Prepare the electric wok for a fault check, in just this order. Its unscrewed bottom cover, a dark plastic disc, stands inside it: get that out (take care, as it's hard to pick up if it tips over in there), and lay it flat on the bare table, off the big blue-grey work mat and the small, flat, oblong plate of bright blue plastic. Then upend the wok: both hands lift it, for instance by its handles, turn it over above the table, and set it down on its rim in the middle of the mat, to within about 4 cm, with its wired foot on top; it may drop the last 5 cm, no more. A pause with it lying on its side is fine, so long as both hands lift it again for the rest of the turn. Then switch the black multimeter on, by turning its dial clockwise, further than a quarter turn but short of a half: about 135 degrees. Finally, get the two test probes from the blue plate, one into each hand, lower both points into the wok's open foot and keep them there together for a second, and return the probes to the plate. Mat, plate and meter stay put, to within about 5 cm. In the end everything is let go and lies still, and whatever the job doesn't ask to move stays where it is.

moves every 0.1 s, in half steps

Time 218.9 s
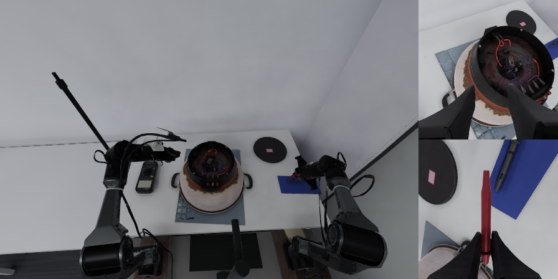C549 R595686355491592538533539414009 L464647359554569549581475447035

R456452513524476501492 L592460516498510460500
R453450513527474501492 L598460517494512458500
R452450514527474501492 L599464521491512458500
R452452514525474502492 L595470522489512459500
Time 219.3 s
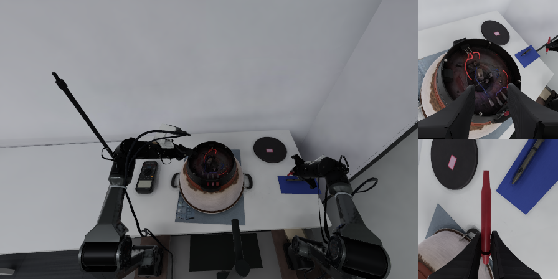C549 R589679355486587547547548426009 L479641356569559542570460441035

R450450516525474502492 L596472524486512459500
R449448517527472501492 L598470527484512459500
R452450517525474502492 L590472529485510463500
R445446518527470501492 L581474528484508466500
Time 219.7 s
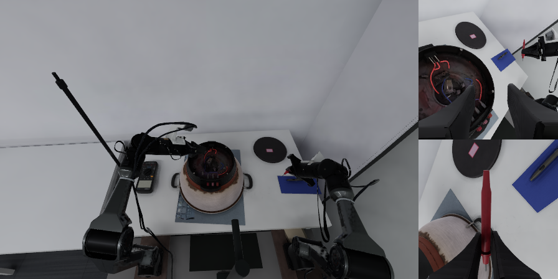C549 R582674354480583552559553439009 L492637356580552531559447439035

R436438520531464500492 L576476528486506468500
R429432521534460500492 L557480528490502472500
R424428522535460502492 L539486527492500478500
R422430522534458503492 L523488528496498483500
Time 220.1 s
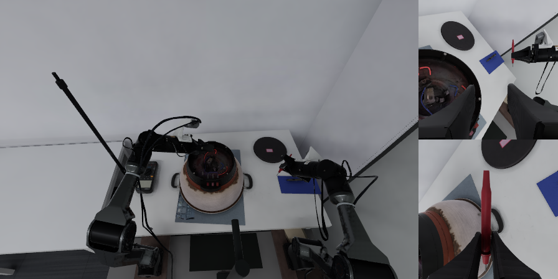C549 R573667354470577556573557461009 L498636356584548526553440440035

R422430522534458503492 L519488526497496484500
R419432521532458504492 L519488523497496484500
R417432520532458504492 L519488523497496484500
R413434518531458505492 L517490520497498487500
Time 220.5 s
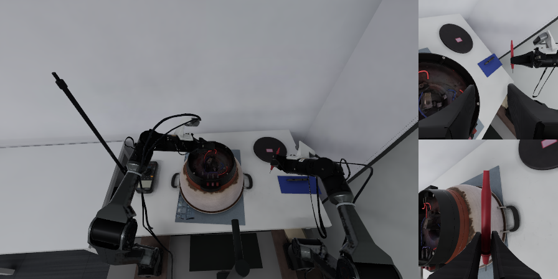C549 R562661355458571556581557489009 L499636358585545526551438441035

R412438519529456507492 L510492512498498491500
R409444519528456508492 L505494506
R407448521526456509492 L503496500
R405448520526458512492
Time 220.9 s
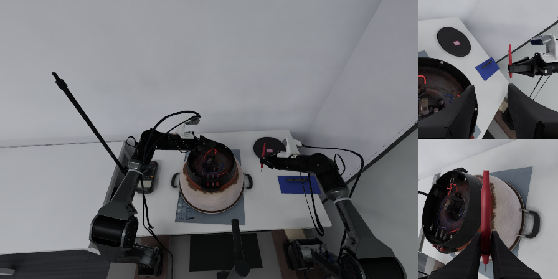C549 R549655355444566551582555518009 L501635360586543527550436442035

R402448520524458513492
R400450519524458513492
R399452517524458513492
R395454515524458516492
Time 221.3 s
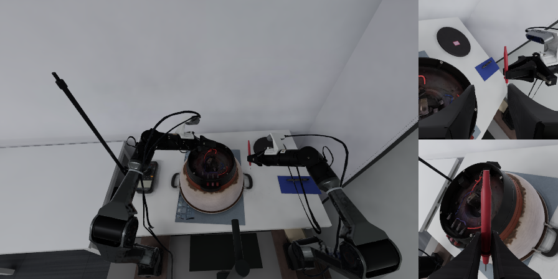C549 R536652356432561541573551545009 L501635360586543527550436442035

R397454514523460518492
R422458513517472517492
R429460512514478517492
R434460511513480518492
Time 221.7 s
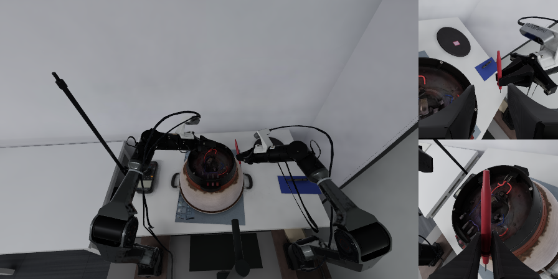C549 R525651357425558533563547562009 L501635360586543527550436442035

R434460509511480519492
R440460506511484519492
R451462504507490518492
R457462505505492519492
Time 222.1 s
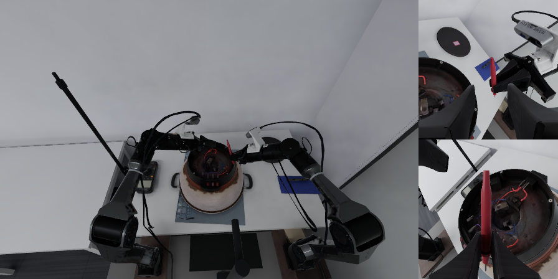C549 R519651357422556527556544570009 L501635360586543527550436442035

R460460508505494519492
R460460508505494519492
R460458505505494519492
R460458505505494519492
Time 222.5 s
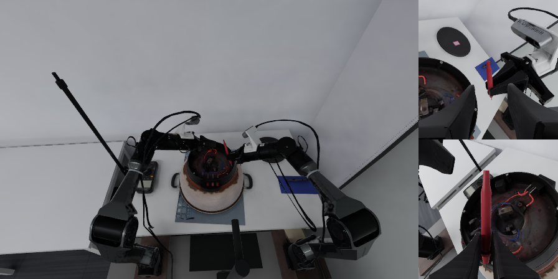C549 R516651357420555525553543573009 L501635360586543527550436442035

R461458504504494520492
R467460504503496519492
R473460502500500518492
R477458501500500518492
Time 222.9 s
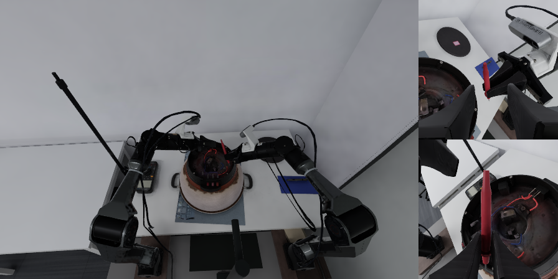C549 R514651357419554524550542576009 L501635360586543527550436442035

R477458501500502518492
R477458501500502518492
R477460501500502518492
R483466501500502516492
R490476503499502511492
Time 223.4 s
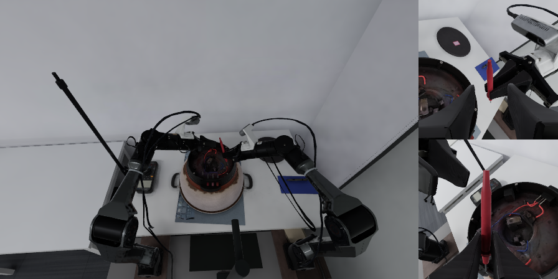C549 R512648357416550524548544576009 L501635360586543527550436442035

R494484502499502508492
R497492503
hold
hold
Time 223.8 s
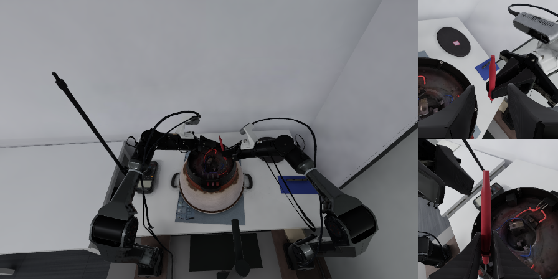C549 R511646358415547524547546575009 L501635360586543527550436442035

hold
hold
L507502502
L517506504
L529510510502500499500
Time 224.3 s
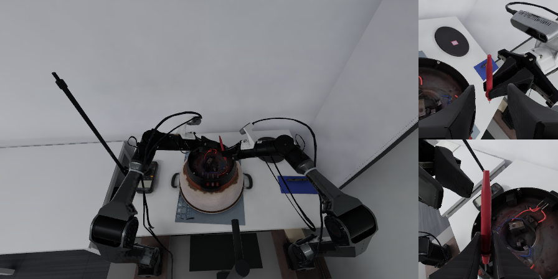C549 R511646358415547524547546576009 L502635359587543526549436441035

L534514518
L525514521
L523512518
L520508514
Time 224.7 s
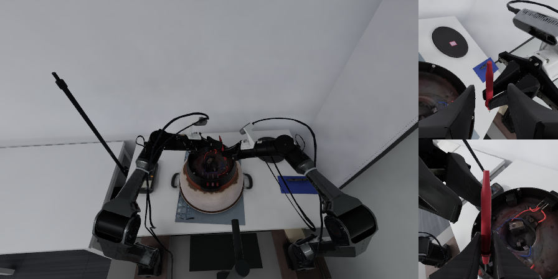C549 R511646358415547524547546576009 L507637361587543525549436441035

L520506514503496497500
L517506514
L510504512
L511506509
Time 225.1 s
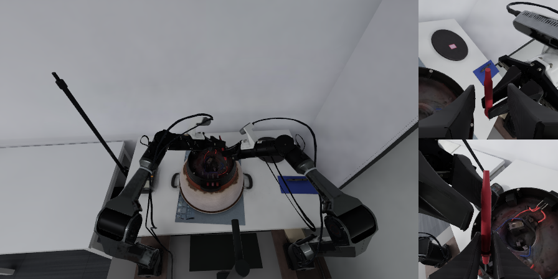C549 R511646358415547524547546575009 L510638362587542527549437440035

L513508510
L516508510
L511506509
L506502508
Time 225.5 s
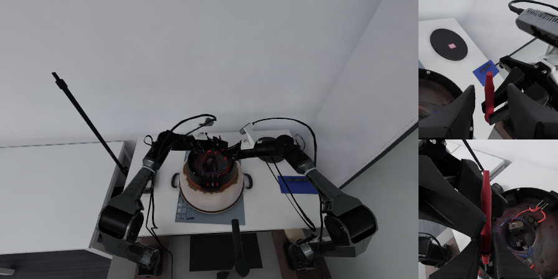C549 R511646358415547524547546575009 L512640363587542527549436440035

L501498507
L500496506
L498496504
L498496504
L498496504
L500496503
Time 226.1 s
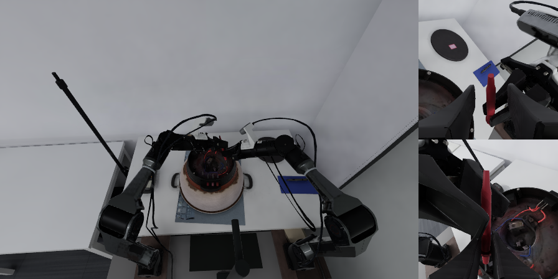C549 R511646358415547524547546575009 L512640363587542527549436441035

hold
hold
L500498500500500500466
L500500500500500500466
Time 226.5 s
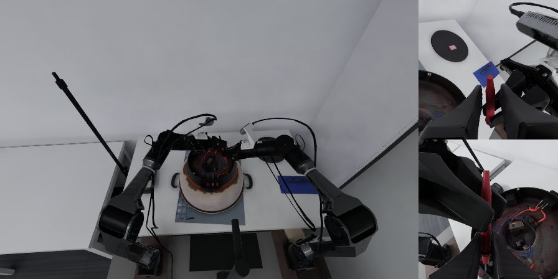C549 R511646358415547524547546575009 L512640363587542528549437441015

L500500500500500500482
L502500499500500500492
L502500499500500500492
L502500499500500500492
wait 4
R500500500500500500522
R502500499500500500522
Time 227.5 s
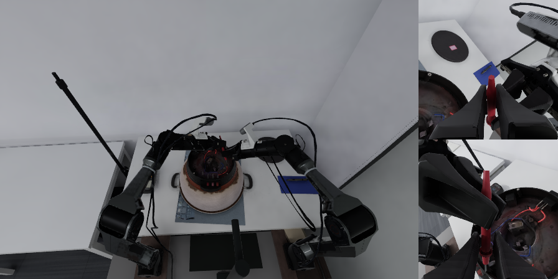C549 R511646358415547524547546575015 L512640364587542528550437441010

R513494494502500499516
R526486491
R549478487506502495500
R568472482511502491500
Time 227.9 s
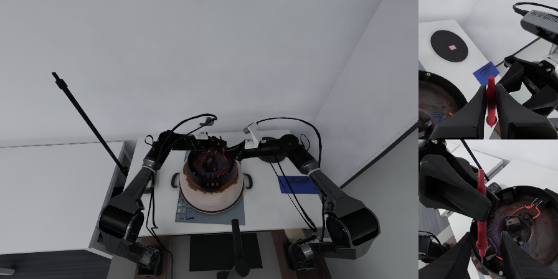C549 R515645358416548525548546575030 L513640363587542528549436441010

R582480486520506483500
R588492489526508475500
R591504496531512469500
R592510501531512466500
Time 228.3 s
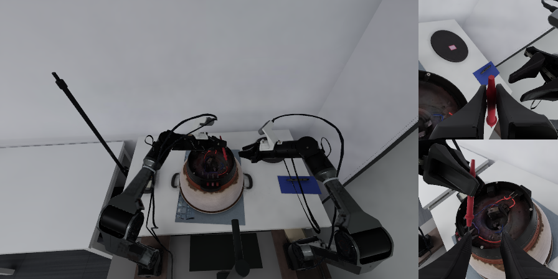C549 R530643356424553536557528578030 L513640363587542528549436441010

R564510504521510475500
R563516507519510473500
R573522509518512469500
R562518508516510473500
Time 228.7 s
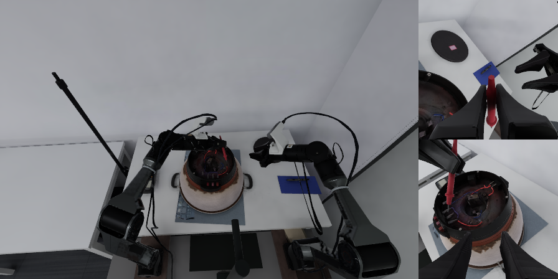C549 R541645356434559546563511577030 L512640363587542528549436441010

R567522511515510471500 L493502501503500503492
R576528512514512467500 L490502503505500506492
R568528513511510470500 L490504501505500506492
R570532514509510467500 L481506503512498511492
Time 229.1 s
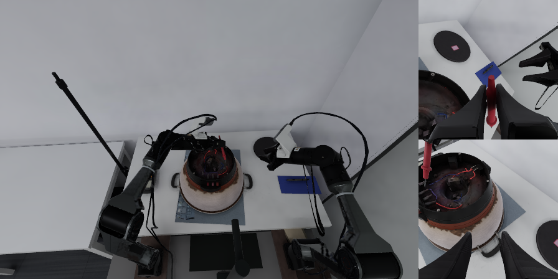C549 R551648356445565552566497575030 L511640364586543529551438440010

R577538516509508464500 L474506506516496516492
R571536516507508468500 L474508506516496516492
R574540516504506465500 L469512510517496517492
R578546518502506462500 L465514511518494519492
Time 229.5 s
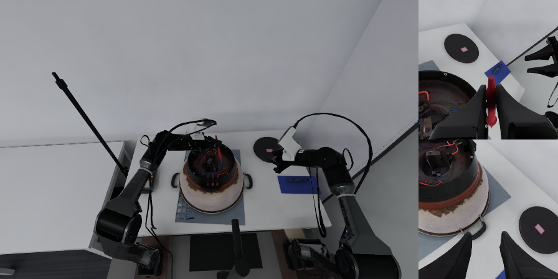C549 R561654357457572554566485573030 L507640365582546533556447436010

R572542517502506465500 L468514511517494517492
R574550519497502463500 L466514513518492519492
R577558524495500460500 L463514515520492520492
R570554524493500464500 L466514516518494519492
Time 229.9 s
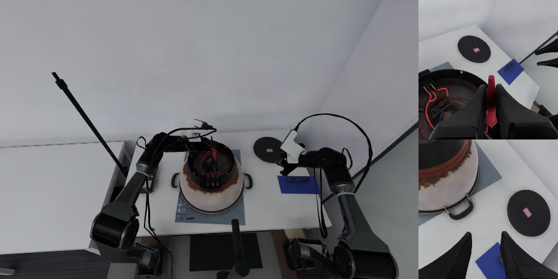C549 R570661358469579552562475574030 L502642366577550539561458433010

R572560523490498464500 L465514517520492520492
R575564523488496461500 L461516519521492522492
R566556523489496465500 L466514518518492519492
R568560521487494463500 L463514521520492520492
